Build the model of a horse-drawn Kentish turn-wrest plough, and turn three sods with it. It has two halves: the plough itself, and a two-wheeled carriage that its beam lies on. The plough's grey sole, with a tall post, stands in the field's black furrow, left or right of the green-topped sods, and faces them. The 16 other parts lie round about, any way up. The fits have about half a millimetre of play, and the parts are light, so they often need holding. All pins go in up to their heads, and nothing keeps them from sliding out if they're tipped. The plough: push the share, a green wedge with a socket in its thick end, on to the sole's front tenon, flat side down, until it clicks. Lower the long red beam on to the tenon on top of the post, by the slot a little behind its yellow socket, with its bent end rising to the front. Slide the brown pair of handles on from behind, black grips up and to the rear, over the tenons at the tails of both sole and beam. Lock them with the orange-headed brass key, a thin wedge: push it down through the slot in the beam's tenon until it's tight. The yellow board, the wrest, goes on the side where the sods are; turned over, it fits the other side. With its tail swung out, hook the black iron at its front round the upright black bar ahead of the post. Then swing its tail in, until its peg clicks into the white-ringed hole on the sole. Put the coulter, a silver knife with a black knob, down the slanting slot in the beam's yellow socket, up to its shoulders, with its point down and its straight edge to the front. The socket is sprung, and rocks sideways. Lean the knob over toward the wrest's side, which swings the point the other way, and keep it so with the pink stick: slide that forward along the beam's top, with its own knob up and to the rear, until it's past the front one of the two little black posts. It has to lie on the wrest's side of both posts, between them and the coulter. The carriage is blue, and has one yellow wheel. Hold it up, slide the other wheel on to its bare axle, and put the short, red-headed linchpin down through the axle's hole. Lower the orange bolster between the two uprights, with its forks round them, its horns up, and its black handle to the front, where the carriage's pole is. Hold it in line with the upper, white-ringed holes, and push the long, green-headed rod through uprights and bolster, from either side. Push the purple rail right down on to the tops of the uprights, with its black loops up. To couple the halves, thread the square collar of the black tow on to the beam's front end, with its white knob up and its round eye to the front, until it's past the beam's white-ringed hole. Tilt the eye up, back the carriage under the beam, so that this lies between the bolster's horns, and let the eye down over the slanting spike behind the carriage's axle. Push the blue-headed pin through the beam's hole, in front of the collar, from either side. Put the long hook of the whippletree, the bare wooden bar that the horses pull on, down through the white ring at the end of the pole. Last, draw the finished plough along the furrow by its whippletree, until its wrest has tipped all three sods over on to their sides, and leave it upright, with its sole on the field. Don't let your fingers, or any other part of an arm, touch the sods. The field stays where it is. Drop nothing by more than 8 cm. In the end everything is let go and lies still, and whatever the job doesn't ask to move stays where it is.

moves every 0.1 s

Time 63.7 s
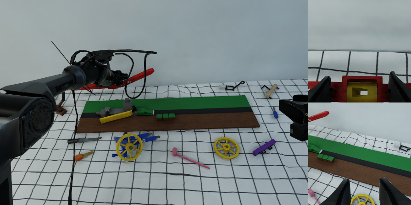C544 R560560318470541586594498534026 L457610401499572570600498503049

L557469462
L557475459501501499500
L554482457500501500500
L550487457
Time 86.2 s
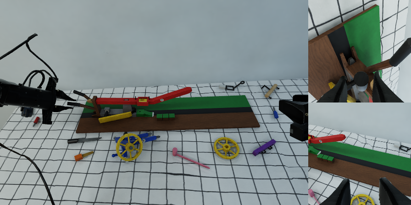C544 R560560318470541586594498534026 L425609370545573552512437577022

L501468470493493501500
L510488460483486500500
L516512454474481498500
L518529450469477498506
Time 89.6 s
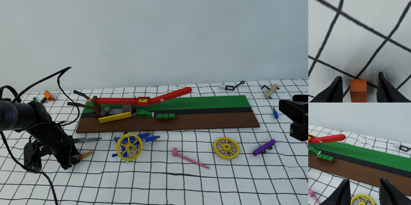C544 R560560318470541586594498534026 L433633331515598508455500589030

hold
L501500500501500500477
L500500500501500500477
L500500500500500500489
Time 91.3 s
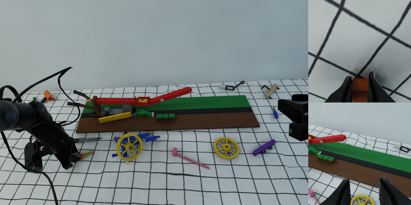C544 R559560319469541586594498535026 L434632331515599508454500589013

R464489536502493501500 L497467509507505502490
R452488547503491502500 L496461517514509504490
R443493550503490502500 L494458528522516509490
R440497549503490502500 L492456536528522513490
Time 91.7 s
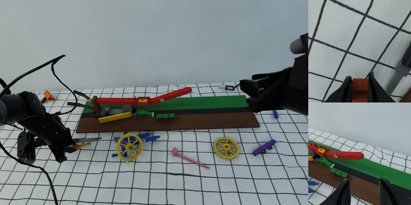C544 R543559333460540582589497545026 L433622335512597520465486592013

R437504544503490502500 L491463542529527517490
R435509541503490502500 L491470543528529520490
R434513535503489503500 L493476541526530522490
R433516532503489503500 L494477540525530524490
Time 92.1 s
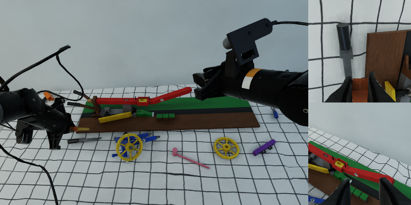C544 R522564346450539577583498555026 L431614348504589545501455589013

R433521527503490502500 L495474539524530525490
R433525523503490503500 L497472538523529527490
R433529517502490503500 L499469536523528528490
R434532513502490503500 L501468534523527529490
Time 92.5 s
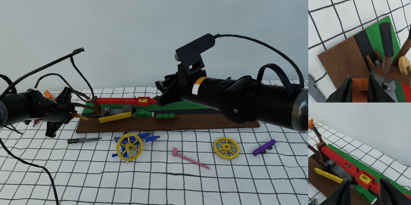C544 R500575353440537571576498565026 L430608359499576565542442570013

R437533508502490503500 L503466531523526530490
R439534504502491503500 L505464530523526530490
R448531500502492503500 L508461528524524531490
R455527498502493502500 L510458526524523532490
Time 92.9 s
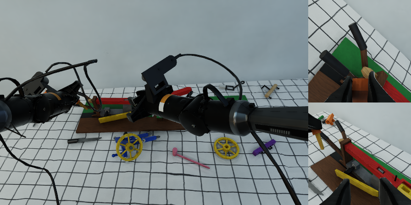C544 R480588353432536564568499573026 L432599368499559581577449538013

R467520498501495502500 L511457523525520534490
R475515499501496502500 L511456520525518533490
R485507501501498502500 L513468519522517533490
R491501502 L514481519520516533490
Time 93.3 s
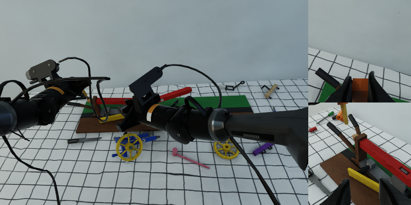C544 R473594352429535561565499576026 L437588374502537593596475508013

R495498502 L514505517513514529490
R497496502 L511523514507511525490
R497497502 L506526510504506515490
R497498502 L502522506503503508490
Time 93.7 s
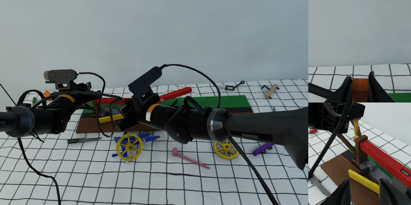C544 R473594352429535561565499576026 L441595377506533594600498494013

R498498501 L499509504503501503490
L498501504
L498501503
L498501502
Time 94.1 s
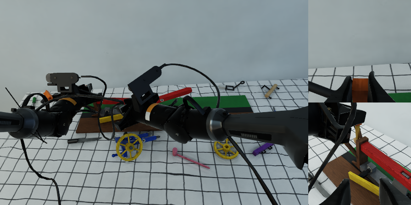C544 R472593353429534562565499576026 L441597378506530595600500493013

L498500502
L498500502
L499501502
L499500502
L499499502
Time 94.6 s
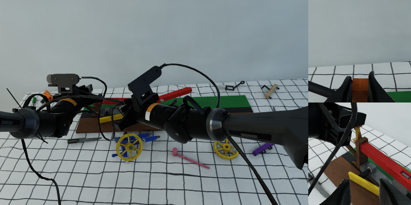C544 R472593353429534562565499576027 L441598378506531595600500493013

L499497501
L499496501
L499496501
L499497501
L499497501
L499497501
L500497501
L500498501
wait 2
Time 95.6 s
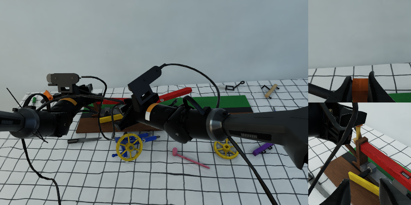C544 R472593353429534562565499576027 L441598378506530595600500493013

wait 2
R502493511503496503500
R504485523506492505500
R510490527504486504500
R516499524502481500500
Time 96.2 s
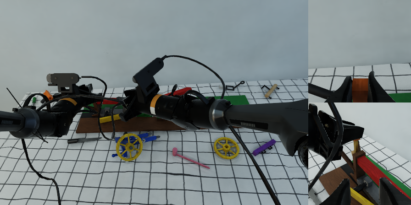C544 R473590359421527555557498582027 L441598378506530595600500493013

R518510514497482496500
R517518507495486493500
R511513502496492494500
R506507501498497496500
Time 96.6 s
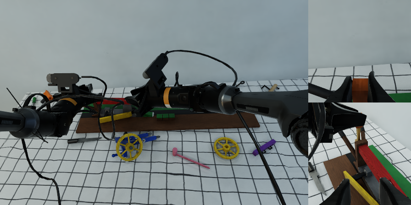C544 R477593361415532542544500590027 L441598378506530595600500493013

R504502502
R504500504
R504500504
R504500504
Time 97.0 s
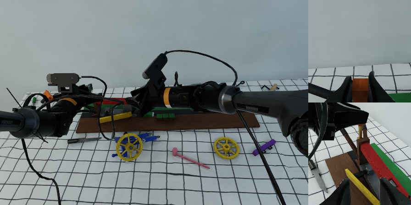C544 R477594361415534541543500590027 L441598378506530595600500493013

R504500504
R503500503
R502500502
hold
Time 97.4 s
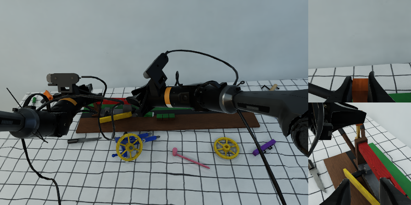C544 R478594362415534541544500590027 L441598378506530595600500493013

hold
L499501500501500500490
L498501501503500500490
L499502501
L499503500
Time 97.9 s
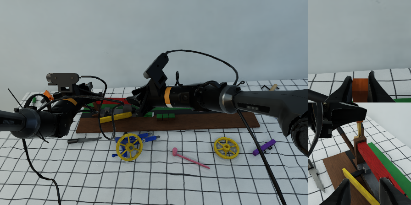C544 R478594362416534541544500590027 L441596379507527596600501493013

L498505499
L498506498
L498506498
L498506498
L499505498
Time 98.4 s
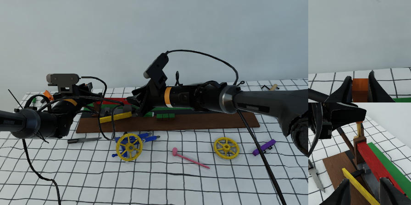C544 R478594362416534542544499590027 L441597379507527596600501493013

L499503499
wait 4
L501502499
L501504499500500499490
L501506499
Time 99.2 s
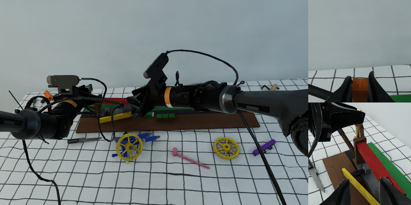C544 R478594362416534542544499590027 L440598378506528596600501493013

L500505500
L500505501500500498490
L501505501
L500503500
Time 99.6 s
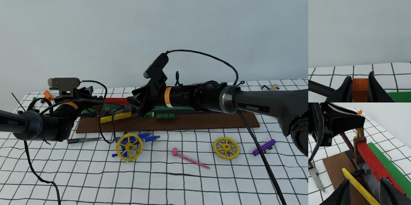C544 R478594362416534542544499590027 L440600379507528596600500493013

hold
hold
hold
hold
L502502500
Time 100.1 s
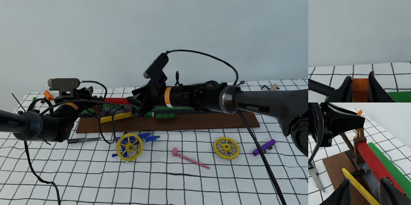C544 R478594362416534542544499590027 L440601378507528596600499493013

L502505500
L502506500
L501507500
L501508500
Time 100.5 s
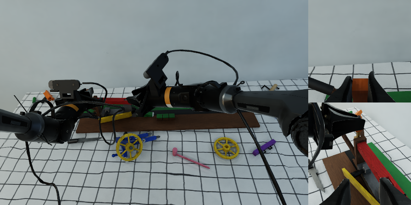C544 R478594362416534542544499590027 L440602379507527596600499493013

L501508500
L502509500
L502510500
L502509499
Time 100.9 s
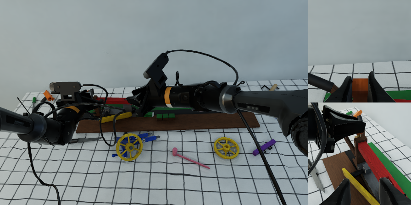C544 R478594362416534542544499590027 L440603379507526596600499493013

L502508499
L502508499
L502508499
L502508498
L502508498
L502507498
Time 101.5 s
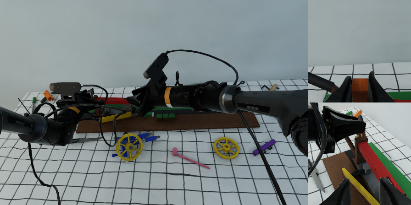C544 R478594362416534542544499590027 L440603379507525597600499493013

L502507499
L502507499
L502506499
L501506499
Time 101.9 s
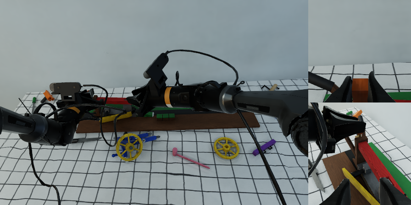C544 R478594362416534542544499590027 L440604379506525597600499494013

L501506499
L500500500500500500490
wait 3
L500504500
L500507499
L500509499
L500509499
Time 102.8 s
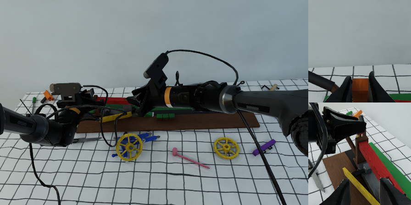C544 R478594362416534542544499590027 L440604379506523597600499494013

L500509499
L500509498
L500509498
L500509498
L500509498
L499509498
L499509498
L500509498
L499509498497500500514
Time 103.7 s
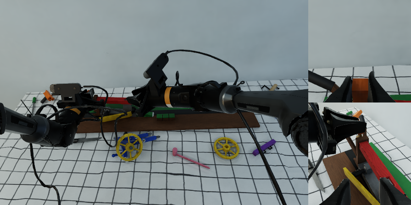C544 R478594362416534542544499590027 L440604379506523597600499494015

L499509498497500500512
L499508498497500500508
L499491502
L499492502
L499492501
L499493501
L499493501
L499493501
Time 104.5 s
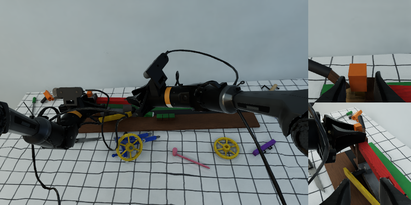C544 R478594362416534542544499590027 L440608378506528596600498494024

L499494501
L499494501
L499494501
L499495501
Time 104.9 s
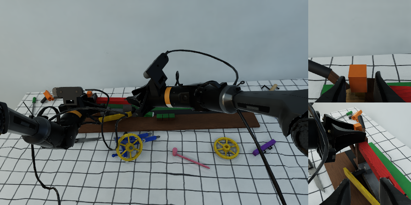C544 R478594362416534542544499590027 L440608378506528596600498494024

L500496501
L500497501
L500497501
L500498501
L500498501
L500498501
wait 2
L499497489
L497495478
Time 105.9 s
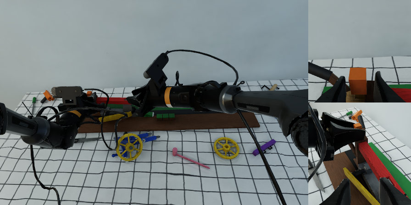C544 R478594362416534542544499590027 L440606377506526596600498494024

L496485463499499500500
L495476454497499499500
L484484476488492490500
L474500499478486481500
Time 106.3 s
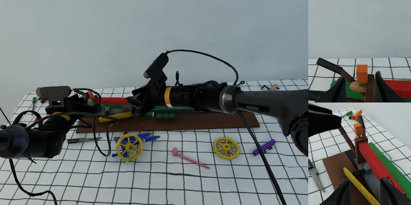C544 R478594362416534542544499590027 L438598368504529596600494497024

L468511511471481475506
L465513511469477472506
L467509501470475471505
L471506492471474471500
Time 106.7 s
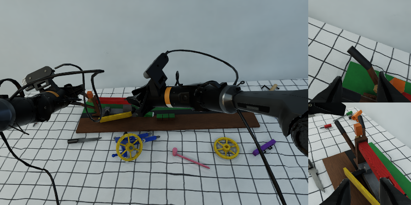C544 R478594362416534542544499590027 L427599372495557582591469527031

L476508482471473471500
L477510476471471472500
L479516470471472474500
L484522467472472474500
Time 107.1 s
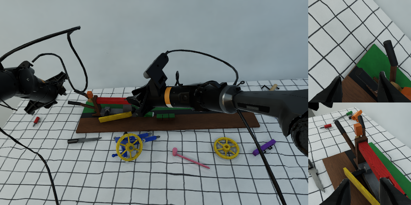C544 R478594362416534542544499590027 L420598366493579561566458563031

L490533463471472473500
L495540460471472472500
L501542458471472471500
L506541457471472471500
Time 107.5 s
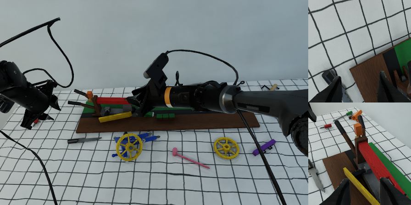C544 R478594362416534542544499590027 L417608354503594534530466589031

L511536458471472472500
L514532458471472473500
L514532475476478478500
L513533492481484483500
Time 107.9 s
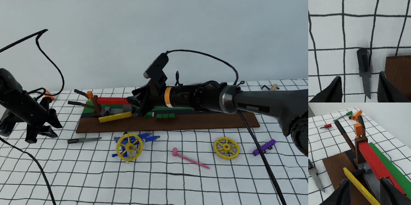C544 R478594362416534542544499590027 L420616345518597514499486599031

L509529505488491489500
L507525508493496493500
L505516503495498496500
L505510499496499497500
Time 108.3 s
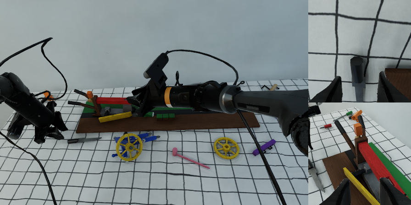C544 R478594362416534542544499590027 L421623348524597509491493599031

L505506497497499497500
L504506497497500498500
L504506497497500498500
L504506496497500497500
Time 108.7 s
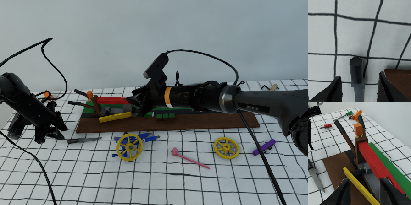C544 R478594362416534542544499590027 L421623348525597508491494599031

L503505497497499498500
L503503497
L502501497
L501500498
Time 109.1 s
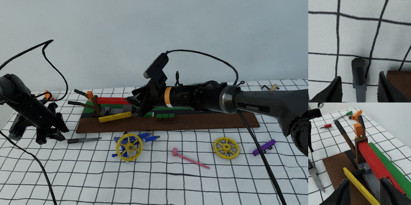C544 R478594362416534542544499590027 L421624347526596507490496599031

hold
hold
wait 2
L503506500500501499500
L505512500
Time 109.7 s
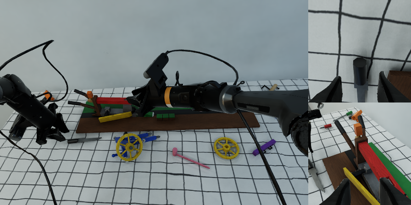C544 R478594362416534542544499590027 L422625347527596506490497599031

L506517501
L507520501501501499500
L506520502
L505518502
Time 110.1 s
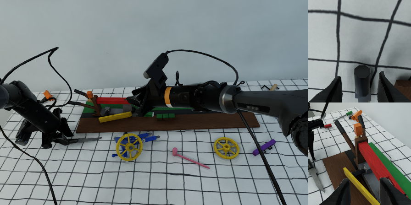C544 R478594362416534542544499590027 L424630347528596505489498599031

L504512501
L502507501
L501503500
L501502500
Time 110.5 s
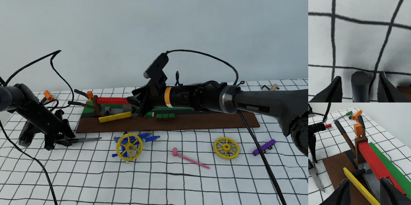C544 R478594362416534542544499590027 L424632347528596506489497599031

L501502500
L501502500
L501502500
hold
L500500500500500500476
